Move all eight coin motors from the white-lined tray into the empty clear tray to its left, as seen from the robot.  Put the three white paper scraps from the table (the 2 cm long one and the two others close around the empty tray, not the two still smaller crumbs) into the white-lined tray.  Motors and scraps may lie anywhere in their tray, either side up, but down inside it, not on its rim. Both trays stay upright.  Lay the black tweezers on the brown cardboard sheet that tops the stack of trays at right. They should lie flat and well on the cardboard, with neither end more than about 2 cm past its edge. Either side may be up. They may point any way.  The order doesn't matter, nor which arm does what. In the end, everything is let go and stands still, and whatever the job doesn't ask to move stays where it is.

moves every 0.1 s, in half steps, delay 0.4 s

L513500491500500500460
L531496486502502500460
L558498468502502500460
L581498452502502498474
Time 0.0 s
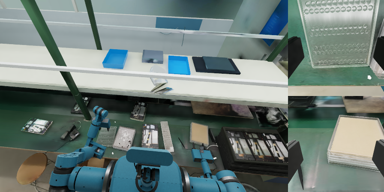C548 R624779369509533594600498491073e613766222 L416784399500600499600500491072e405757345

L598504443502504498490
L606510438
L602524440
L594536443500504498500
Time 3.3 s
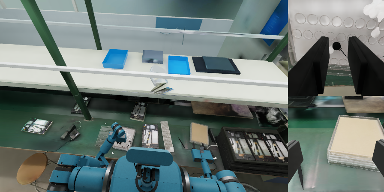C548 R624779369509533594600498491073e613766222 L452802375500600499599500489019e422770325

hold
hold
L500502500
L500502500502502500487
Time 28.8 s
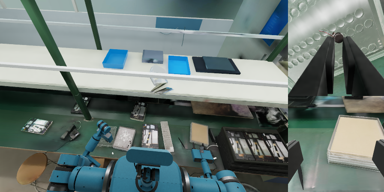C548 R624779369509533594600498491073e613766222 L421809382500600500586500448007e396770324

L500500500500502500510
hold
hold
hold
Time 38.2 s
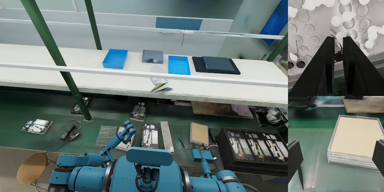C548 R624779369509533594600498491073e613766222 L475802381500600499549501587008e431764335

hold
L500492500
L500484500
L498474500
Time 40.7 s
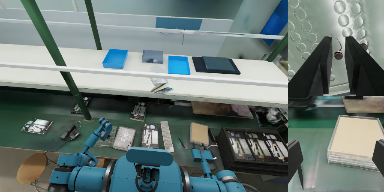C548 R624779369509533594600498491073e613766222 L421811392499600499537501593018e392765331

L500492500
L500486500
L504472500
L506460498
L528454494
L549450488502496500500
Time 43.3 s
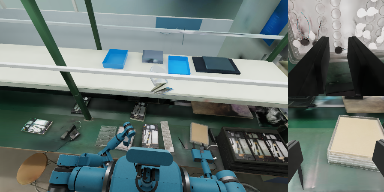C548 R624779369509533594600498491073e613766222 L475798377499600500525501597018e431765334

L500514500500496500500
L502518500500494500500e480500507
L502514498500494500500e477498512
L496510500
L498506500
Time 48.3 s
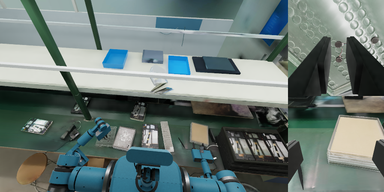C548 R624779369509533594600498491073e613766222 L419803388499600499565501576015e379757336

L626482465502528498500e607516512
L622492463500526498500
L614498468500524498500
L594502471500522500500
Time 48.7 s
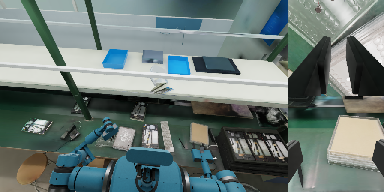C548 R624779369509533594600498491073e613766222 L444794381499600500578501562015e396758342

L576502476500518500500e574508491
L549512484500510500500e555514480
L529522490498504498500
L512522495
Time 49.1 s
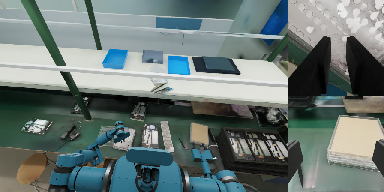C548 R624779369509533594600498491073e613766222 L465794374499600500587501549015e411760343

L502518498
L500508500e507508485
Le509506489
hold
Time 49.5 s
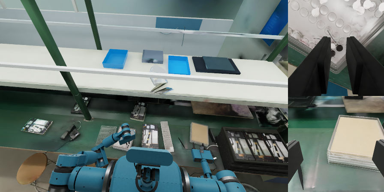C548 R624779369509533594600498491073e613766222 L472797372500600499590501544015e419762341

hold
hold
L500504500
L500510498
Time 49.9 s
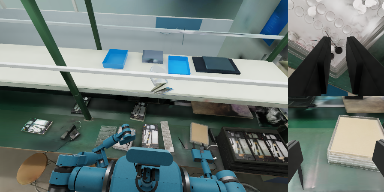C548 R624779369509533594600498491073e613766222 L472798372499600500590501544015e419763340

L500514498500498500500
L500518500
L500516500500498500500e511512481
L500510498e515512479
L502506496
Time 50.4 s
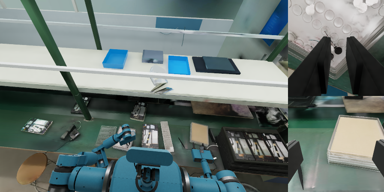C548 R624779369509533594600498491073e613766222 L473800372500600499589500545015e420764338

hold
hold
hold
L500500500500500500491
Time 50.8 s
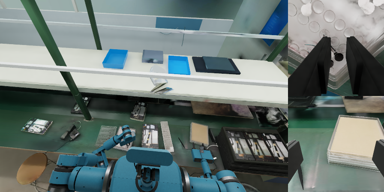C548 R624779369509533594600498491073e613766222 L472803372499600500589501546015e420765336

L500500500500500500491
hold
hold
hold
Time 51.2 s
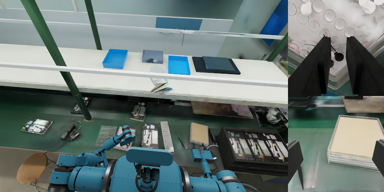C548 R624779369509533594600498491073e613766222 L472803372499600500589501546007e420765336

hold
L500490500
L500482500
L498474504
L494468504
L471476514
L450486526
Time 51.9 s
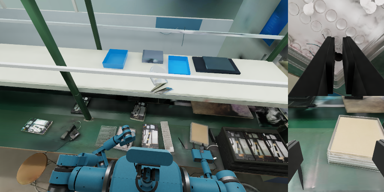C548 R624779369509533594600498491073e613766222 L472801372499600500589501545007e420765337

L421494538500502502500
L401498545
L387500550502502500500e422494502
L380500555e418490500
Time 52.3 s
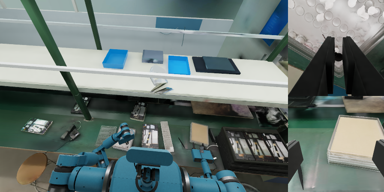C548 R624779369509533594600498491073e613766222 L467796375500600499589500545007e417763339

L380512553500502500500
L380524553
L399536545
L413546538500500502500
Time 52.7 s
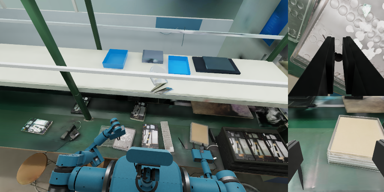C548 R624779369509533594600498491073e613766222 L443796385500600500590500543007e401761340

L439546522
L465546513e489508483
L484534505e501510486
L498520498
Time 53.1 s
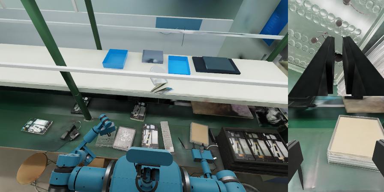C548 R624779369509533594600498491073e613766222 L422803396500600500591500541007e386758339

L500510498500502500509
L500502500500502500509
hold
hold
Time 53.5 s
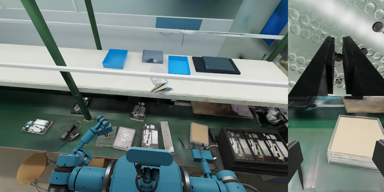C548 R624779369509533594600498491073e613766222 L416810397499600500591501541009e382759336

hold
hold
L500494500
L500486500
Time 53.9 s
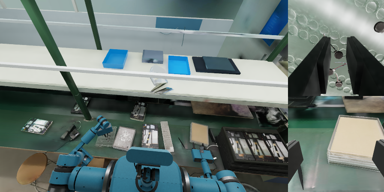C548 R624779369509533594600498491073e613766222 L417811397499600500591501541015e382759336

L512472495
L525462488
L548456476
L568452467500502500500
L591454457500506498500
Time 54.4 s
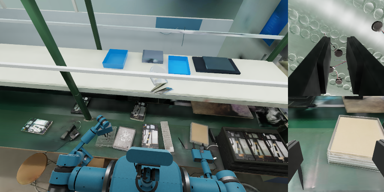C548 R624779369509533594600498491073e613766222 L418806396499600500591501541015e384759337

L605458450
L612472446e602522495
L618484443500504500500e609522486
L614492442500506498500
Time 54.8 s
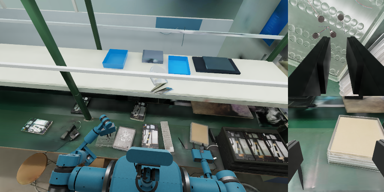C548 R624779369509533594600498491073e613766222 L431798389499600499592501540015e393760339

L605496448
L587502456
L571504463500504500500
L544512477
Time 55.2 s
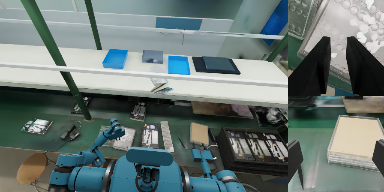C548 R624779369509533594600498491073e613766222 L458793376499600500593501537015e414764338

L523522488
L510522495
L500516498
L498508498
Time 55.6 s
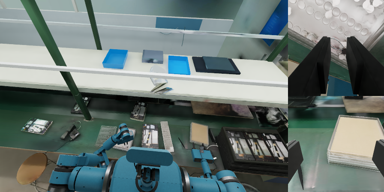C548 R624779369509533594600498491073e613766222 L471794370499600500594501535015e423765335

hold
hold
hold
L500504500
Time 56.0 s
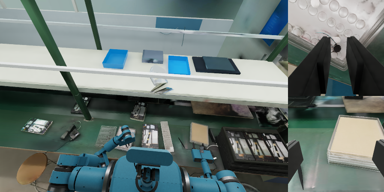C548 R624779369509533594600498491073e613766222 L471798369499600500593501536015e424766333

L500508500
L500514500
L500518500
L500514500
L500510500
